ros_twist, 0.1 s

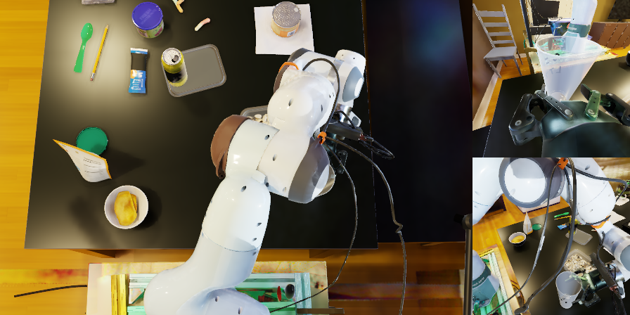R 317 -252 78, -86 30 -40, 33 95 0, 87. Camera 38 -53 1416, 25 -1 -97, -1 -100 0

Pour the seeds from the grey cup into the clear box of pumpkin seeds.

twist: {linear: {x: 0.003, y: -0.007, z: -0.001}, angular: {x: 0.00, y: 0.05, z: -0.01}}
gripper: {position: 0.088}
